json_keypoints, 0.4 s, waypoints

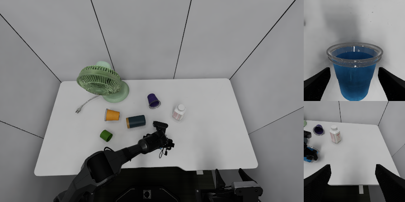R 110 -319 258, 85 -3 -52, 1 -100 7, 81. L 278 -69 31, 16 -3 -99, -26 -97 -1, 89. Camera 79 -19 885, 47 -2 -88, -1 -100 2
{"right": {"points": [8.0, -315.1, 320.7, 109.8, -268.6, 254.5, 110.7, -368.8, 261.7]}, "left": {"points": [258.6, -65.6, 149.2, 263.6, -121.9, 30.1, 291.5, -16.3, 31.5]}}

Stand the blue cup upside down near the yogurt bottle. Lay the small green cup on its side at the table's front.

{"right": {"points": [47.2, -308.8, 309.8, 125.7, -254.2, 221.7, 159.7, -342.8, 254.1]}, "left": {"points": [252.6, -51.9, 204.5, 261.7, -110.5, 86.6, 282.0, -2.4, 85.7]}}
